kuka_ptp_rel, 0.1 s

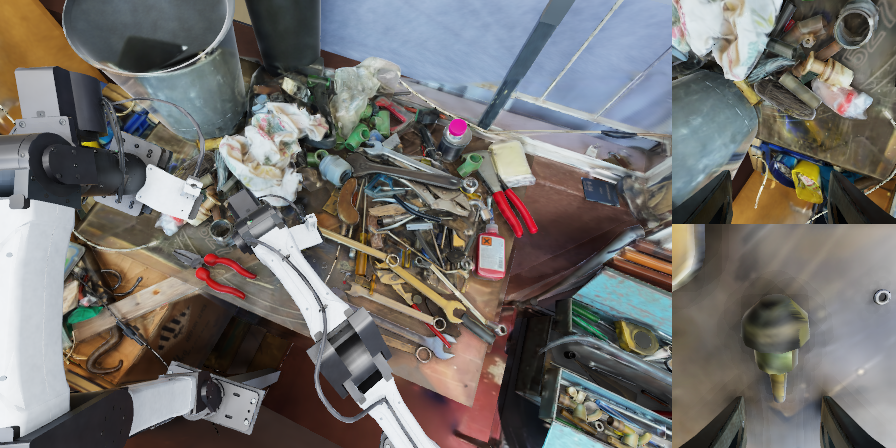R joints 53 153 143 -76 5 99, 324 181 15, 11 0 -99, -71 -70 -8, 42. L joints 20 89 103 -76 0 117, 330 354 297, 45 18 -88, -89 15 -43, 52. Camera 154 0 753, 36 11 -93, 28 -96 -1

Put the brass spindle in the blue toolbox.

R: PTP_REL {A1 -0.66, A2 -0.41, A3 -0.76, A4 0.50, A5 0.09, A6 -0.56}
R: GRIP(41.9)
L: GRIP(52.1)
